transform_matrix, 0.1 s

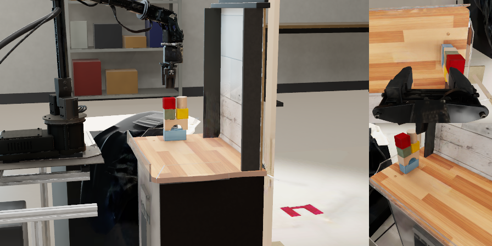R 269 91 166, -1 1 -100, 7 100 1, 55. Camera -47 -1340 357, 24 95 -20, 97 -24 -1
matrix: -0.998 0.069 -0.014 0.269 0.069 0.998 0.012 0.091 0.015 0.011 -1.000 0.166; gripper: 0.055

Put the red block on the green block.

done
